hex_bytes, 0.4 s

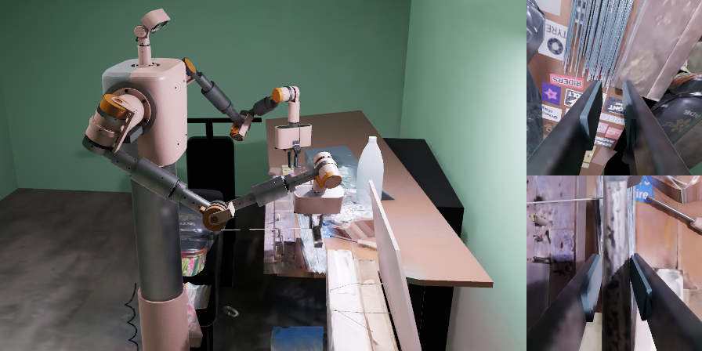R 166 761 1638, 0 89 46, 100 1 0, 24. L 120 740 2162, 0 100 -1, -95 0 -33, 17. Camera 884, 0 34 94, 100 0 0

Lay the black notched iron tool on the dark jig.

CA1648A338347F47D9FFF800800800800800800CAE
